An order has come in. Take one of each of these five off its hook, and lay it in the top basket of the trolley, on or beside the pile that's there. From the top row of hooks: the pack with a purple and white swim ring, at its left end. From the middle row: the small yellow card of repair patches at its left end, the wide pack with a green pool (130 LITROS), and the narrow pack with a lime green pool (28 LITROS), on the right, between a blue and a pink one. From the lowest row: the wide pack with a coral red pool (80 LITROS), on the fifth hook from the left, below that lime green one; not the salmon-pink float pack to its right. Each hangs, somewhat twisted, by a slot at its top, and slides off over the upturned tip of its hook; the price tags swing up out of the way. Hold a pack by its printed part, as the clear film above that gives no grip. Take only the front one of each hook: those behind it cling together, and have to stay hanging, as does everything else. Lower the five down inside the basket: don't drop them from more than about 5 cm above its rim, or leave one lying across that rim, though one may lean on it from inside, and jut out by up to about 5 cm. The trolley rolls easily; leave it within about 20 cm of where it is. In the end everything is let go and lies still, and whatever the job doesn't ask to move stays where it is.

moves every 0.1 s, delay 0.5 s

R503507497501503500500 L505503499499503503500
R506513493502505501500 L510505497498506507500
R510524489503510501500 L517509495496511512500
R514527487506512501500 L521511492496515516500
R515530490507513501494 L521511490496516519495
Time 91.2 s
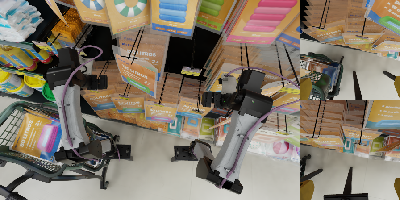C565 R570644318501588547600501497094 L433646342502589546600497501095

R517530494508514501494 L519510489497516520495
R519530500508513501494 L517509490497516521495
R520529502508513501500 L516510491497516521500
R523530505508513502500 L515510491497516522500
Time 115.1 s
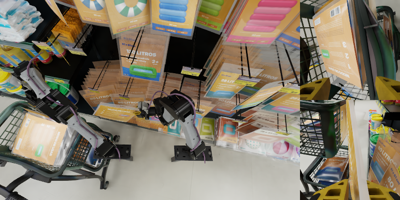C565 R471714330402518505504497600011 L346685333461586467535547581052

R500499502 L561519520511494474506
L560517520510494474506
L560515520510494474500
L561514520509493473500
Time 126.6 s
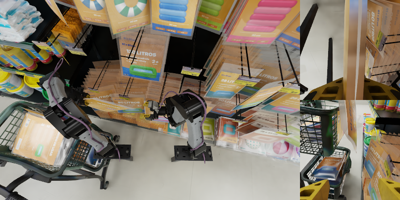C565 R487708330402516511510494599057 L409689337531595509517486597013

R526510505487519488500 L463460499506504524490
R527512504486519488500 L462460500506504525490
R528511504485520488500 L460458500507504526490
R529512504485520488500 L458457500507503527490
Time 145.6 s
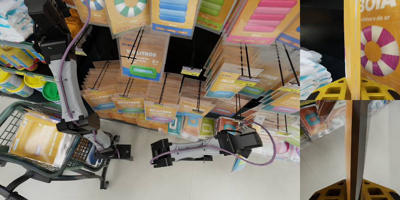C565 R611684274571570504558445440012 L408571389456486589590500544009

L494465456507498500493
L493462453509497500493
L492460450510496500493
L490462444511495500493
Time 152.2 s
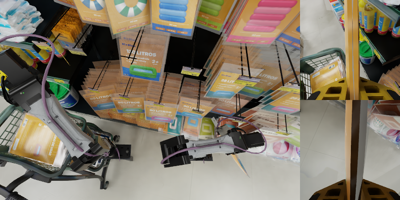C565 R601698276536593508585464538012 L374614327423549541553513584008

R451517527501479523490 L482545475483484492494
R449516524501482524490 L483544474483483492494
R446515522501485525490 L484541474484484492494
R444514521500487526490 L486538474484485493494
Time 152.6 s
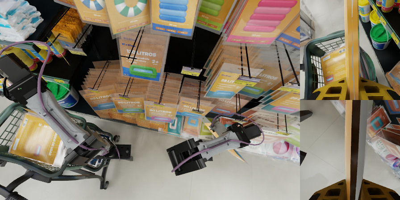C565 R598701284523596514577473558012 L369626323423560524544522587008

R450511514500491523490 L490531477487487495494
R448512511499493523490 L492529477487488495494
R446512509499494524490 L492528478487488495494
R443513508499493525490 L491528477487488495494
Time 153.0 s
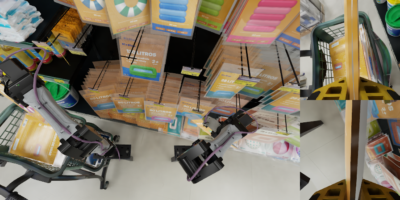C565 R588706297503598519560483578012 L362640317428569502535533588008

R439515504498494527490 L492531476486488495494
R437515501498495527490 L493532476485488495494
R437514499497495527490 L493530476485488495494
R436514497497496528490 L492529477485489496494
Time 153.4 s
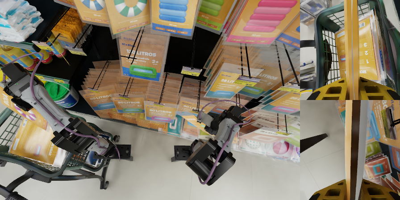C565 R579708306489597523549485586012 L358650313432572489529541587008

R437513496497496528490 L492529475485489496494
R439512494497496527490 L493528475485489496494
R439510493497496528490 L492527476486489497494
R439509492497496528490 L491528476485489497494
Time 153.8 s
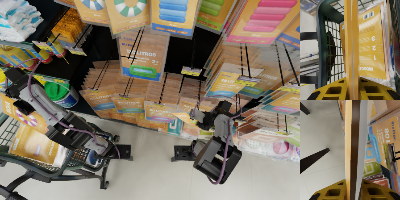C565 R566711313472593525541487590012 L355658310437574476524548585008

R443508491497496527490 L493526477486490498494
R443505491497496527490 L492528476485490498494
R444503491496495528490 L491529475485490499494
R451501490496496525490 L492524476486491499494
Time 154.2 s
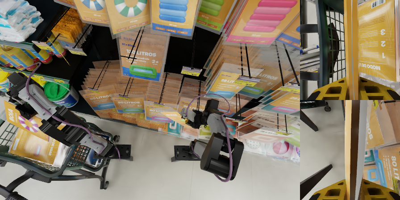C565 R551715316455586525534490593012 L351667306443574465520555581008

R452500490495495525490 L491527475485491500494
R452499491495494525490 L490530474484491500494
R450499490494492527490 L489535473483491501494
R451498489494491527490 L489539471482491500494
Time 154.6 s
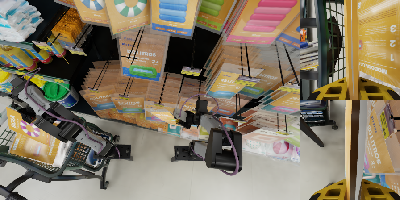C565 R537718318439576524528492596012 L347676302448572455517561578008

R454494490495491526490 L491536472483493500494
R457491492497491525490 L492530474484494500494
R470489491497493520490 L496517479486495501494
R475489489497493518490 L499513481487496499494
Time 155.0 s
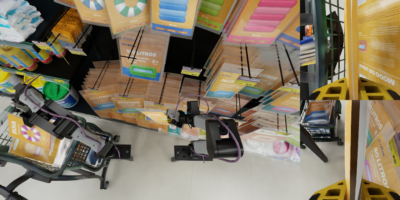C565 R525719319428565522524494597012 L343684299450569447513566574008

R478490488496492517490 L503512482488497497494
R478494485495491516490 L504512481488497496494
R484495484494492512490 L505509482488497496494
R486492487496493511490 L507508483488497495494
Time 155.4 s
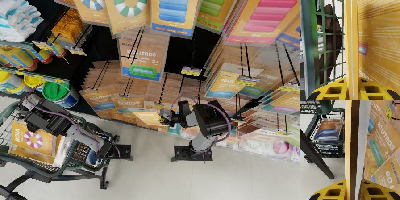C565 R510722320414550514516500599012 L338698294455563437509573568008

R488491488497493510490 L508506484489498495494
R489496486495493509490 L507504484490498496494
R490499484494492508490 L507503484490498496494
R491499484494492508490 L508504484490498495494
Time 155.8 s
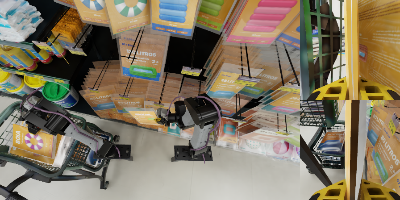C565 R504721321409539511512501599012 L336703292456561435507575566008

R491499484494492508490 L509506484489498494494
R493499484494493507490 L509505484489498494494
R496499483494494505490 L509504485490498495494
R499499484494495503490 L509502486491498495494
